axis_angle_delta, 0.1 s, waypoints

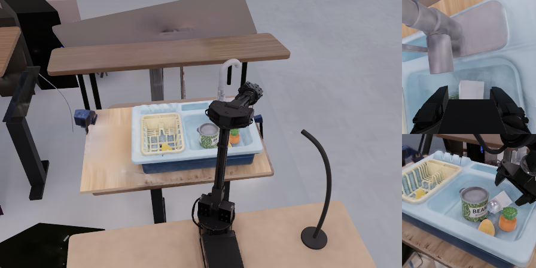R 347 -103 70, 35 39 -85, -16 -87 -47, 51. Camera -665 147 927, 74 -12 -67, -15 -99 0

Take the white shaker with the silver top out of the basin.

position: 0.2 0.9 -1.7; rotation: 0.32 0.62 0.72 0.8; gripper: 5.2
